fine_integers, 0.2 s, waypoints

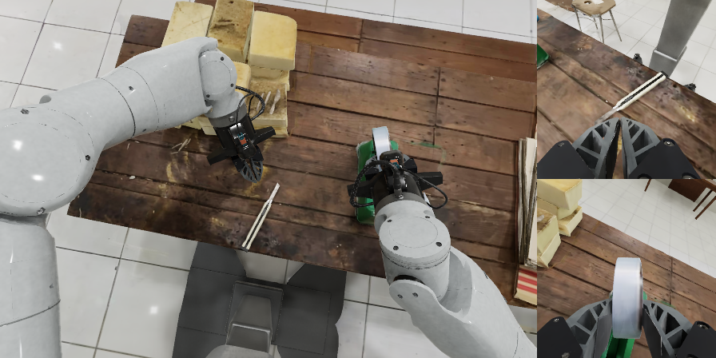R 453 -193 198, 75 -2 -66, 26 -91 32, 27. L 393 56 100, -51 -39 -77, -61 79 0, 0. Camera 247 -2 763, 22 4 -98, 19 -98 0
45282,-19324,19838,26473,5550,11876,2709,39259,5637,10020,7898,-23349,2885,0

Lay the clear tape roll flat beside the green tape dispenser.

46996,-16603,18913,24259,8209,11520,0,39259,5642,10015,7895,-23360,2880,0
